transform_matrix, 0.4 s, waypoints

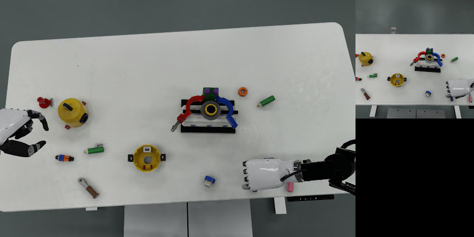R 245 -197 27, -35 2 -94, 3 100 0, 32, tips -42 124 188, -44 175 205, -49 122 151, -69 128 142, -89 134 133. L 349 346 220, -1 -65 -76, 99 -12 9, 24, tips 37 98 198, 41 158 210, 44 111 155, 65 115 148, 87 119 142. Camera 158 27 959, 30 0 -95, 0 -100 0
right matrix: -0.935 0.035 -0.352 0.245 0.031 0.999 0.016 -0.197 0.352 0.004 -0.936 0.027; gripper: 0.032; thumb: -0.042 0.124 0.188; index: -0.044 0.175 0.205; middle: -0.049 0.122 0.151; ring: -0.069 0.128 0.142; little: -0.089 0.134 0.133
left matrix: 0.147 0.989 -0.010 0.349 0.749 -0.118 -0.652 0.346 -0.646 0.089 -0.758 0.220; gripper: 0.024; thumb: 0.037 0.098 0.198; index: 0.041 0.158 0.210; middle: 0.044 0.111 0.155; ring: 0.065 0.115 0.148; little: 0.087 0.119 0.142

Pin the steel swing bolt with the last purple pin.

right matrix: -0.936 0.027 -0.351 0.238 0.027 1.000 0.005 -0.199 0.351 -0.005 -0.936 0.008; gripper: 0.038; index: -0.044 0.174 0.205
left matrix: 0.148 0.989 -0.010 0.349 0.749 -0.119 -0.652 0.346 -0.645 0.089 -0.759 0.220; gripper: 0.025; thumb: 0.037 0.099 0.198
